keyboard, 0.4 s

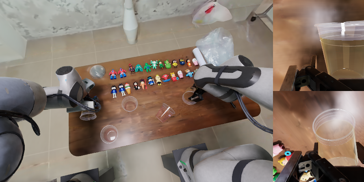R 323 758 309, -23 97 3, -30 -5 -95, 70. L -289 837 239, 5 98 -22, -99 1 -17, 88. Camera 852, 0 92 39, 100 0 0

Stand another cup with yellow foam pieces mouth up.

R> a7 f5 w9 k5 q4 l15 x1 L> a1 r2 s25 x5
